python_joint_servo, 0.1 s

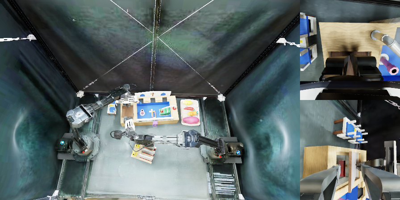R joints -2 45 -34 -60 55 7, 169 178 135, 73 46 -51, 54 7 84, 33. L joints 46 15 6 0 67 -51, 293 177 91, 2 -2 -100, 11 -99 2, 0. Camera -198 29 1249, 43 -2 -90, 2 -100 3
right.servo_j([-0.029, 0.792, -0.600, -1.053, 0.966, 0.117])
right.gripper.move(0.033)
left.servo_j([0.805, 0.265, 0.096, 0.002, 1.174, -0.888])
left.gripper.move(0.000)

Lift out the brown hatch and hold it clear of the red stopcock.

right.servo_j([-0.028, 0.816, -0.671, -1.037, 0.981, 0.091])
left.servo_j([0.801, 0.283, 0.094, -0.002, 1.184, -0.884])
